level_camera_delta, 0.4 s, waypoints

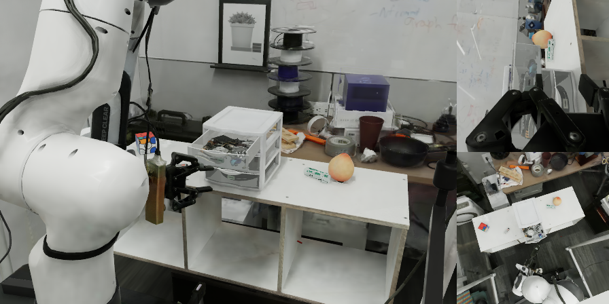R -49 461 905, 90 13 42, -7 99 -16, 50. Camera 561, 0 40 92, 100 0 0

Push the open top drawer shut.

R513500533499500500499
